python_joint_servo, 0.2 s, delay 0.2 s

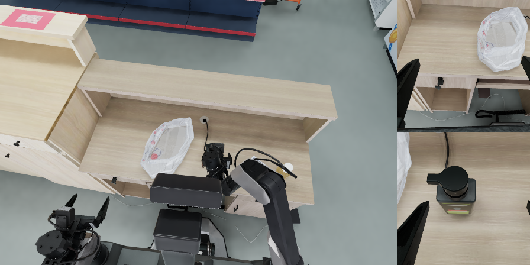R joints 44 123 -48 -48 -43 15, 409 -104 154, 83 -4 -55, -4 -100 2, 98. L joints -1 1 -1 0 0 -1, 137 336 294, 96 -2 -26, -1 -100 5, 106. Camera 9 -28 1030, 50 2 -87, 7 -100 2
right.servo_j([0.770, 2.142, -0.841, -0.841, -0.745, 0.265])
right.gripper.move(0.098)
left.servo_j([-0.011, 0.016, -0.016, -0.004, 0.000, -0.012])
left.gripper.move(0.106)

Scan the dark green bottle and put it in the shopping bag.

right.servo_j([0.814, 2.197, -0.905, -0.860, -0.811, 0.295])
right.gripper.move(0.096)
